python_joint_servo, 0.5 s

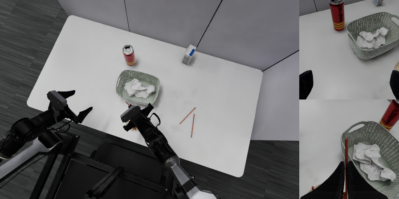R joints 53 83 -46 1 5 -13, 243 19 194, 46 65 -60, 86 -49 12, 2. L joints -22 33 -26 -1 34 5, 198 222 227, 72 -31 -62, -39 -92 1, 99. Camera 147 -100 945, 20 7 -98, 32 -95 0
right.servo_j([0.923, 1.456, -0.802, 0.016, 0.082, -0.227])
right.gripper.move(0.002)
left.servo_j([-0.383, 0.575, -0.455, -0.024, 0.598, 0.087])
left.gripper.move(0.099)

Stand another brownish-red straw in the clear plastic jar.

right.servo_j([0.973, 1.482, -0.799, 0.061, -0.052, -0.150])
right.gripper.move(0.000)
left.gripper.move(0.100)
